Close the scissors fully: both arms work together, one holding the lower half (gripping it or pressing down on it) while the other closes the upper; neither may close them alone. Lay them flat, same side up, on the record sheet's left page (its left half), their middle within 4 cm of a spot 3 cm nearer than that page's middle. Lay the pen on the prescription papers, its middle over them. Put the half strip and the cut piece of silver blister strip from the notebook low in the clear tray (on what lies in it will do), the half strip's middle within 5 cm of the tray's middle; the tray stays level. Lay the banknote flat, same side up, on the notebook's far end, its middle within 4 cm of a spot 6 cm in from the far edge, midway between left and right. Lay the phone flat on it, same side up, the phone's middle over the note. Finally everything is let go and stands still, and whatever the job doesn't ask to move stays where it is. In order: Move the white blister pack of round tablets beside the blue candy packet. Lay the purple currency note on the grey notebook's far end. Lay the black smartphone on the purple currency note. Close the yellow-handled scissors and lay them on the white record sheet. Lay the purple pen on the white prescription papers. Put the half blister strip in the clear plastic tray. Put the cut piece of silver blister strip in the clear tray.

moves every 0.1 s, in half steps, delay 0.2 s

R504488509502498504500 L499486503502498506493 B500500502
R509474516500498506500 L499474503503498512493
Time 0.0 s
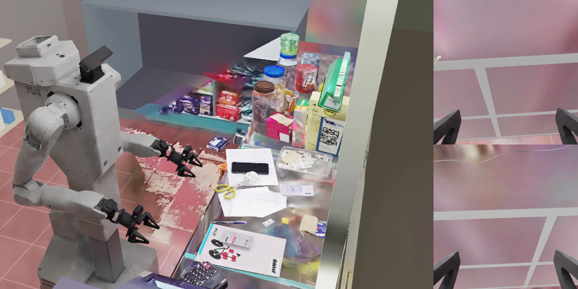C534 R440850604587535466463501407090e294841668 L483856720585540466462503408089e334840774 E500536

R517456530501496508500 L499448507503498518500
R521438537499494509500 L500432511505496522500
R522434538500494511500 L502422510506494521500
R521434537500494511500 L497430510507496523500
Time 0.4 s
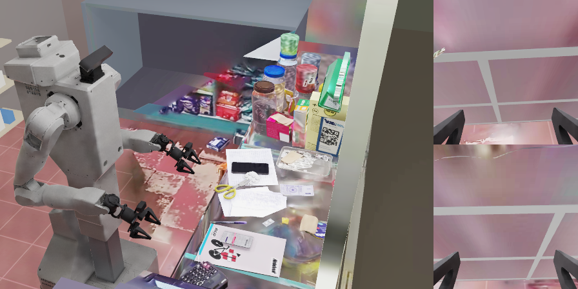C534 R443845611585543470467501406090e297842668 L481849723579554471464503407082e338841774 E500536

R513456516e521510476 L504452500500498511500e622478688
R514456518500498504500e525510477 L500450506506500519500e677452754
R514452529502496510500 L492438518513498531500e723428770
R522440543502492510500 L490422517513498538500e744392759
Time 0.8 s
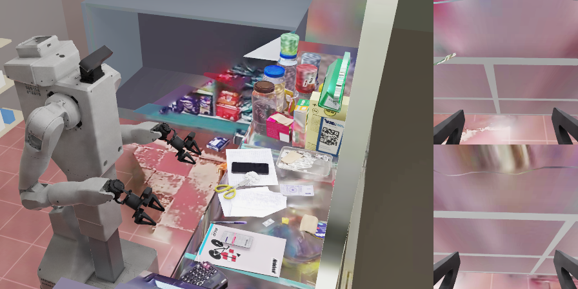C534 R446836617584547473470500405090e302844665 L483839724578557473468499405082e346843777 E500536

R525430540500494504500 L485410521515500541500e718378720
R513450521500498506500e491442346 L485420521519498542500e687372681
R510454520499494513500e501428303 L480436521521500537500e652374645
R515446526499494518500e529420285 L482454518520502533500e619384611
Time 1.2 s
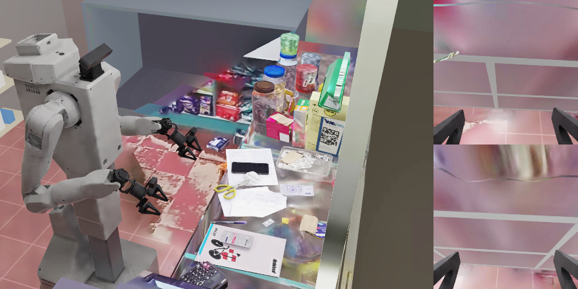C534 R450828627582553479474502403090e307842655 L483830725574563475471496404082e361834797 E500536

R524438542499490520500e567432269 L486462519519502525500e591412584
R525438550500488522500e589426284 L493466514512502514500e556428553
R527438550499488524500e616440299 L502464506506504504500e528460527
R528436553498486520500e611438344 L504468498
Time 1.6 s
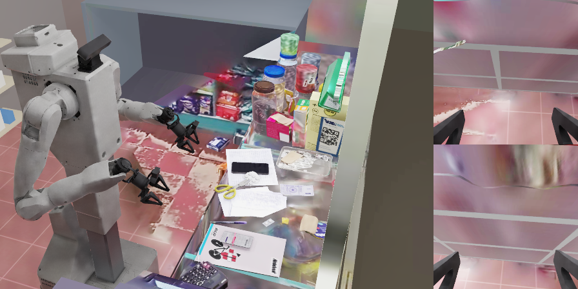C534 R452819633579558482477502403090e311832632 L480823728564574481470501405082e373821810 E500536

R521448537495490519500e584436399 L500480496e508444520
R523450540497488514500e569432435 L501482497
R519456525496496512500e538430476 L503482501
R519452520500496504500 L503476503e517400541
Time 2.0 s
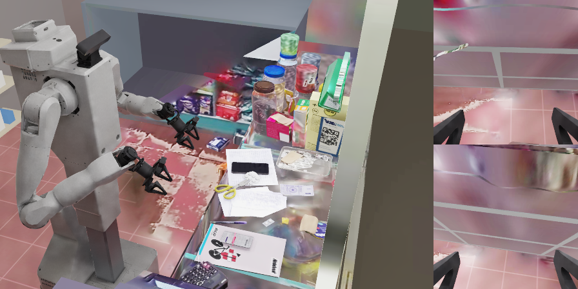C534 R456813642574566488484501401090e322823615 L480819726563574479469500405082e377811815 E500536

R509464516498500512500 L501484502e519396546
R513464531503494507500 L502478504
R511464517500498506500 L505480507
R507470506497502508500 L503486501
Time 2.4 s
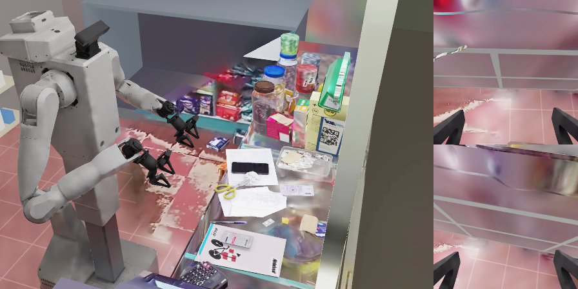C534 R459809646571569491487501401090e327813613 L481816727564574480469501405082e380798820 E500536

R511466521500498506500 L498484501e501420513
R508470520500498511500 L502484504e500422511
R516464534503494507500 L503474503
R514464518499498509500 L503480501
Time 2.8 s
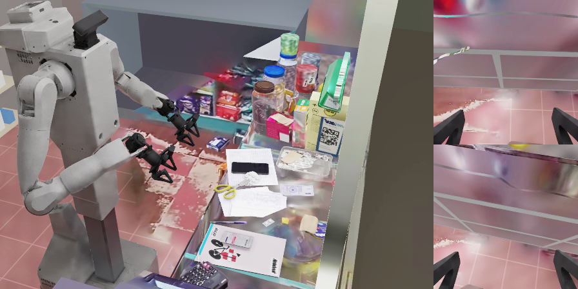C534 R460806650568572492488501401090e329805615 L481814726564574480470500405082e379788822 E500536

R518460529498496512500 L500478500
R521460537499482509500 L501474502
R522462543500470504500 L503464501
R530460526496466500500 L502468499
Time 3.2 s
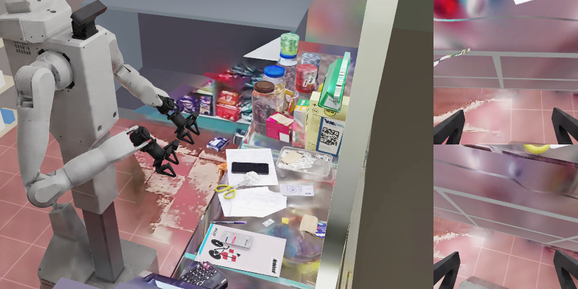C534 R463803660564577499495503400090e336795612 L481811727564575480469501405082e379777822 E500536

R531466518493466499500e579422388 L502472499
R529474529496462500500e579420398 L502474499
R529474538497458499500e582416406 L502474499
R533474538499456498500e585412413 L501474497
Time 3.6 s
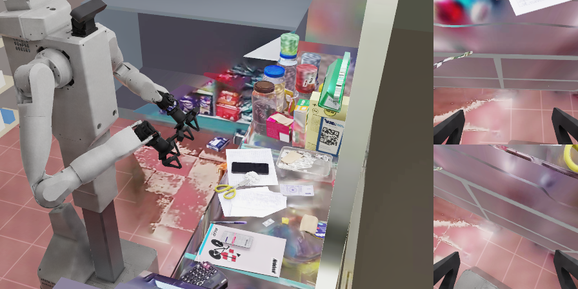C534 R466799667562578512517502401090e348785599 L481805727564574480470501405082e380775823 E500536

R536474539498454496500e590408420 L502474499
R538474541498452496500e594404429 L502474499
R538476545497450497500e601400435 L502472499
R541478548497448497500e607394443 L501472497e517482510
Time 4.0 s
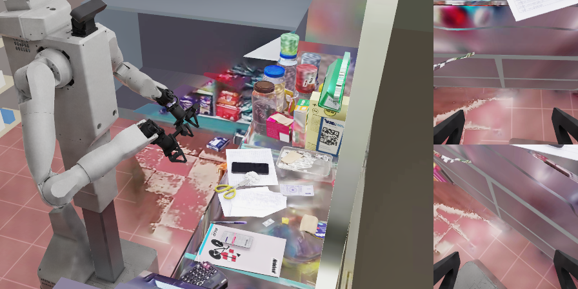C534 R468798674558578526536504407090e358777589 L480801728563575481469501405082e380775823 E500536

R543480552497446497500e612388452 L503472497e521478513
R544480555498444496500e620382460 L506470498
R546482559498442496500e625376468 L506470500
R547482563497440497500e629372477 L504470498e503494497
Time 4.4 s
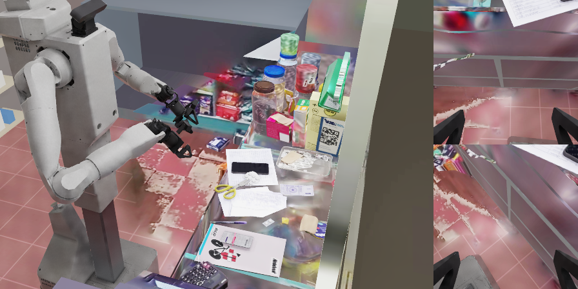C534 R472797682551577538556504417090e370766583 L480796727563575480469501405082e382775823 E500536

R547482561497440497500e629374488 L502474499e484512476
R540480551497450497500e612386493 L502482499
R538484541496458495500e599398498 L500482496
R533486534496464495500e585414502 L498482496
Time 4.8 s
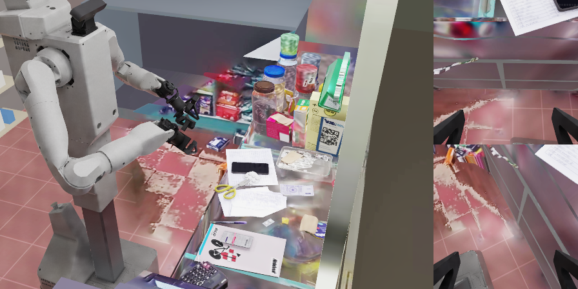C534 R476797691539577550574505433090e384752580 L481789728564574480470501405082e381776820 E500536

R528484521498476496500e561434501 L503484497
R523480508498488494500e535458501 L499488492
R513480501 L500486496
R503490501 L502482499
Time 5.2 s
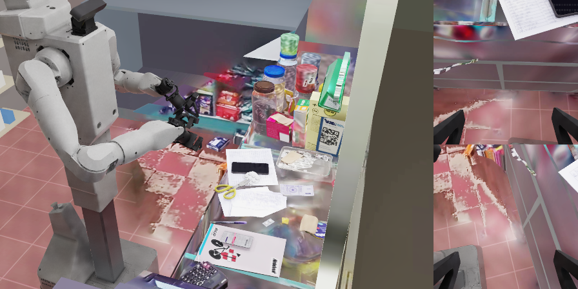C534 R480796695532577555584504446090e395742580 L480787727563575480470500405082e376782813 E500536

L501488497
R498494501 L501488497
R502494499 L503484497
R500496500e506486498 L504484498
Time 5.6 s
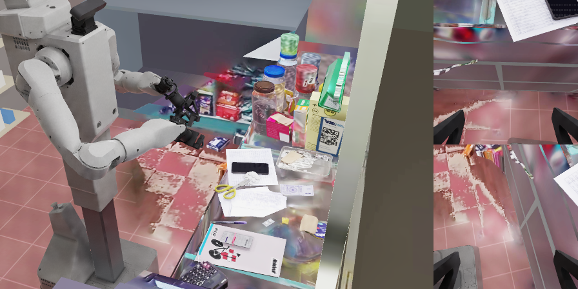C534 R480796695532577555585503447090e396740580 L480785727564574480469500405082e376781813 E500536

Re506486498 L504488498
R500496500 L502494499
R504492500 L501498497
hold
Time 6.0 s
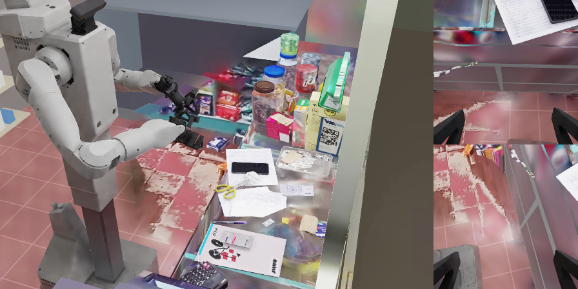C534 R480796695532577555585503447090e396739580 L480783727564574479469500405082e377781813 E500536

hold
hold
hold
hold
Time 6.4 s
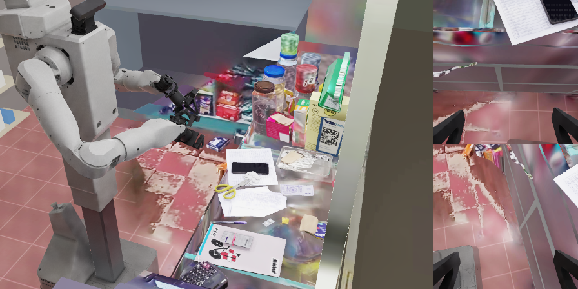C534 R480796695532577555585503447090e397739580 L480783727564574478469500405082e377781813 E500536

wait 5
L500496500
L500498500500500500500 B505499500
B510498500
B515497500
B518496500
B519496500
B519495500
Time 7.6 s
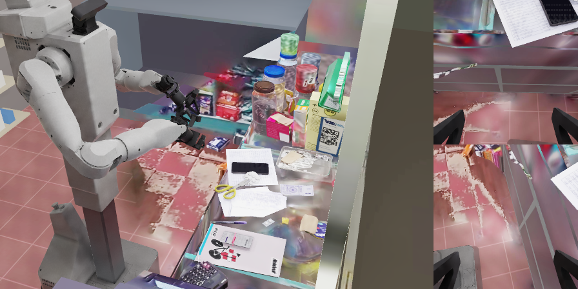C534 R482796694532577555585503447090e399739579 L483783726564573478469500405082e379781812 E500536

B519495500
B519495500
B519495500
B519495500
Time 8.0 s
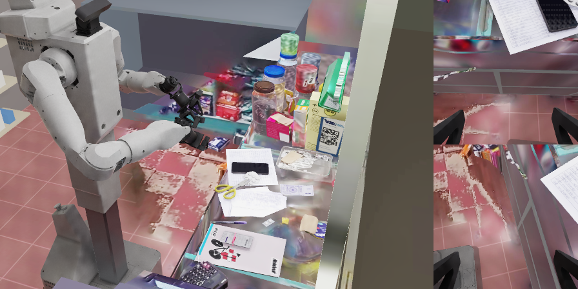C534 R486796691532577555585503447090e403739576 L487783723564573478469500405082e383781810 E500536

B519495500
B520495500
B520495500
B520495500
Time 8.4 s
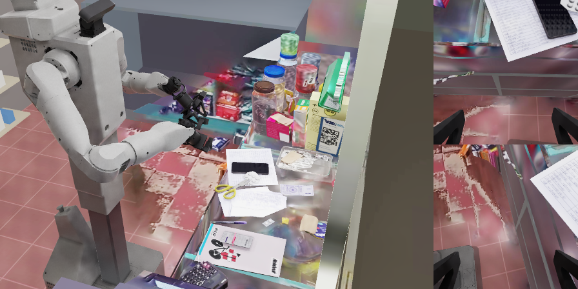C534 R490796689532577555585503447090e406739574 L490783721564573478469500405082e387781807 E500536

B519495500
B519495500
B519495500
B519495500
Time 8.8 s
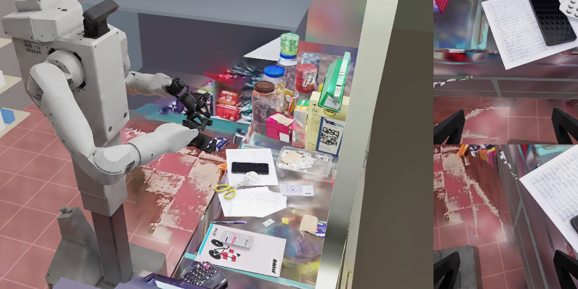C534 R495796686532577555585503447090e411739571 L495783718564573478469500405082e392781804 E500536

B520495500
B520494501
B520494500
B519494500
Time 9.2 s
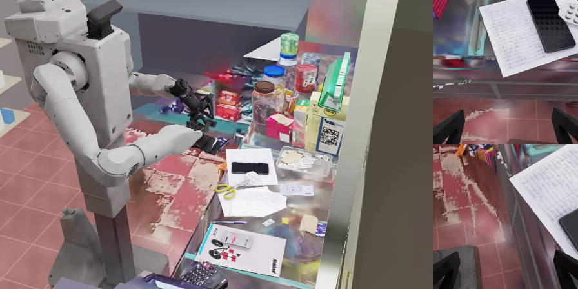C534 R498796684532577555585503447090e415739568 L499783716564573478469500405082e395781802 E500536

B519495500
B519495500
B519495500
B519495500
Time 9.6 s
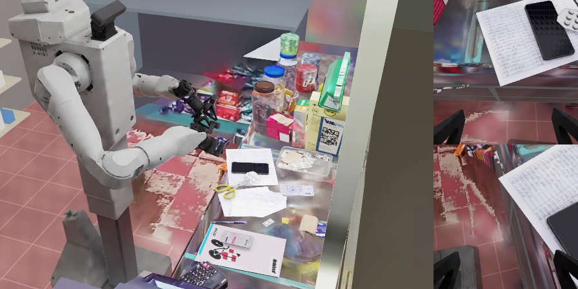C534 R502796681532577555585503447090e419739565 L503783713564573478469500405082e399781799 E500536

B519495500
B520495500
B520495500
B520495500
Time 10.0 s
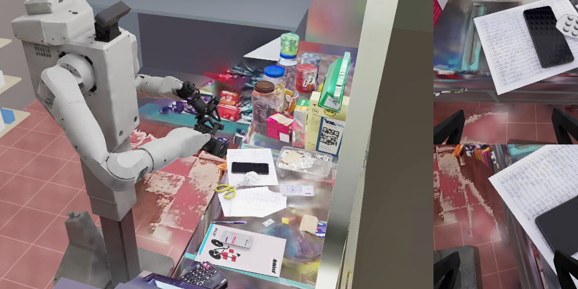C534 R506796678532577555585503447090e423739563 L507783710564573478469500405082e403781796 E500536

B519495500
B519495500
B519495500
B519495500
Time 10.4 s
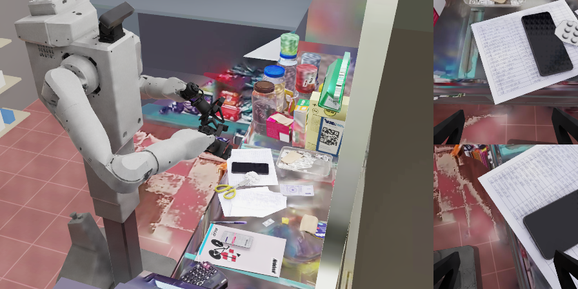C534 R511796675532577555585503447090e428739560 L512783707564573478469500405082e408781793 E500536

B519495500
B519495500
B519494500
B520494500
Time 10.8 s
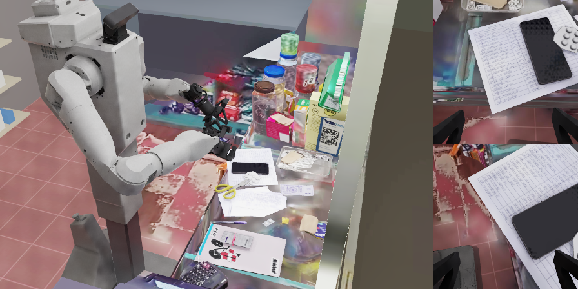C534 R515796673532577555585503447090e431739557 L515783705564573478469500405082e412781791 E500536

B520494500
B520495500
B519495500
B519495500
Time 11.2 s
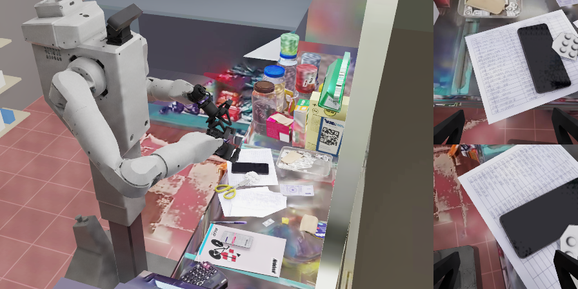C534 R519796669532577555585503447090e436739554 L520783701564573478469500405082e416781788 E500536

B519495500
B519495500
B519495500
B519495500
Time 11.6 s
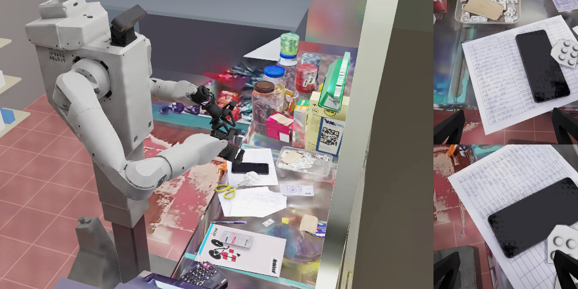C534 R523796667532577555585503447090e440739551 L524783699564573478469500405082e420781785 E500536

B520495500
B520495500
B520495500
B519495500
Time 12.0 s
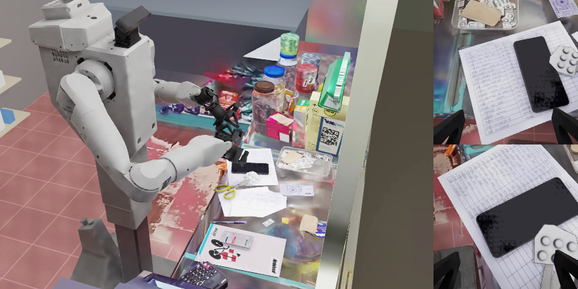C534 R528796664532577555585503447090e444739549 L528783696564573478469500405082e425781782 E500536

B519495500
B519495500
B519495500
B519494500
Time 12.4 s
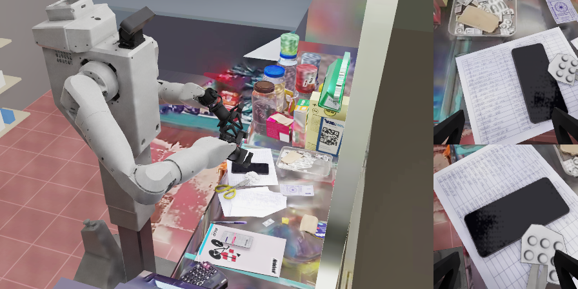C534 R531796662532577555585503447090e448739546 L532783694564573478469500405082e428781780 E500536

B519494500
B520494500
B520495500
B520495500
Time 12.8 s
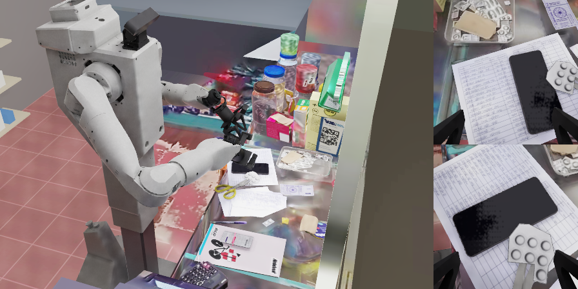C534 R535796659532577555585503447090e452739543 L536783691564573478469500405082e432781777 E500536

B519495500
B519495500
B514496500
B510497500
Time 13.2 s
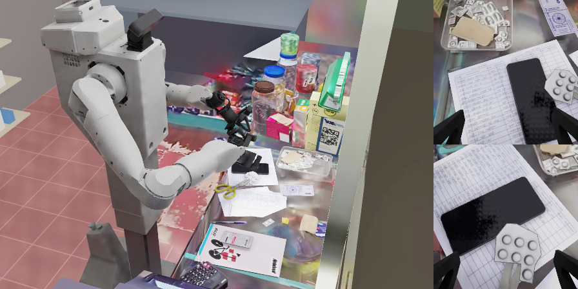C534 R540796656532577555585503447090e456739540 L540783688564573478469500405082e437781774 E500536

B505498500
hold
hold
hold
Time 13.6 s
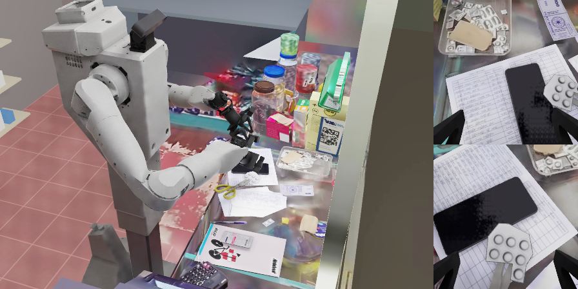C534 R542796654532577555585503447090e458739539 L542783686564573478469500405082e439781773 E500538

E501617
E501617
E500572
E500515
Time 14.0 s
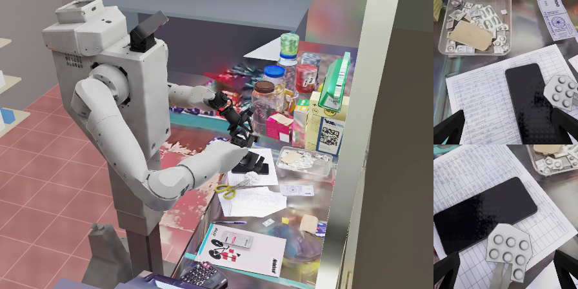C534 R542796654532577555585503447090e458739539 L542783686564573478469500405082e439781773 E500548

hold
hold
R501514502
R503530503501496502500
R505552502
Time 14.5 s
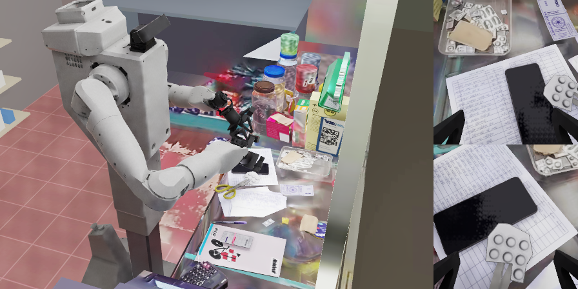C534 R542796655532577555585503447090e459739540 L542783686564573478469500405082e439781773 E500559

R509568505500494500500
R503564507
R499560503e483548522
R498540501e479548517
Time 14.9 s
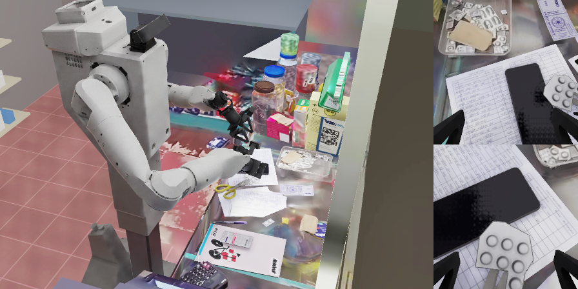C534 R544806655531577556586503449090e459742541 L542783686564573478469500405082e439781773 E500559

R493534503
R490524502
R500504500
R503496501500500500495
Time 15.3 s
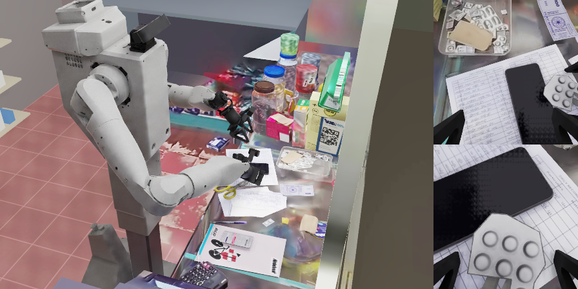C534 R542815655530577556586504449090e456748544 L542783686564573478469500405082e439781773 E500559

R503496501498500501495
R501496502500500500492
R500496500500500500492
R499498498500500500492
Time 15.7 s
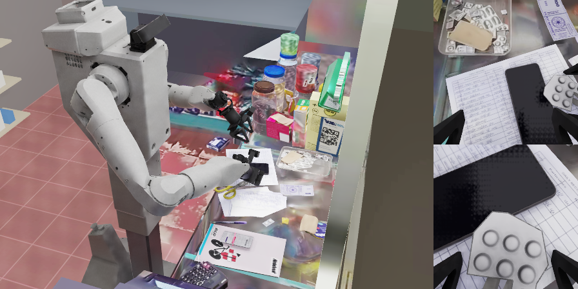C534 R543815655530577556586504449084e456749544 L542783686564573478469500405082e439781773 E500559

R500498500500500500492
R500498500500500500492
R500498500500500500492
R500498500500500500495
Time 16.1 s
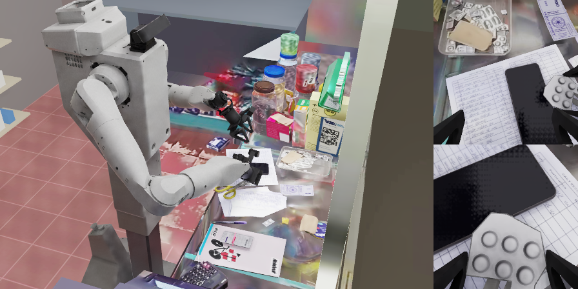C534 R543815655530577556586503450072e457749545 L542783686564573478469500405082e439781773 E500559

R500498500500500500495
R500488500500500500506
R500478500
R502462499
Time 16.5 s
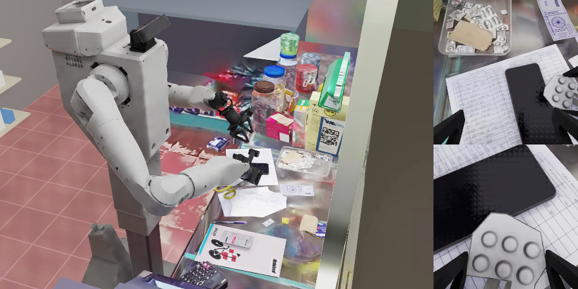C534 R543814655530577556586503450072e457748544 L542783686564573478469500405082e439781773 E500559

R502452499e496494495
R500458500e496496495
R497474499
R491494499
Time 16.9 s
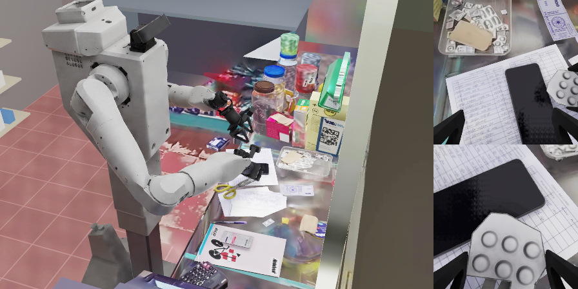C534 R545805655531576557586502449072e457747544 L542783686564573478469500405082e439781773 E500559

R494498500
R496500502
R496500502
R496500500
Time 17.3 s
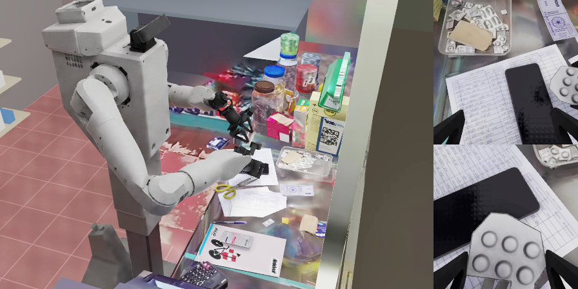C534 R544805655531577556586503449072e457747543 L542783686564573478469500405082e439781773 E500559

R496500502
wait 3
R511496489500502500500
R520494479500504500500
R537490463500508500500
R549488452500512500500
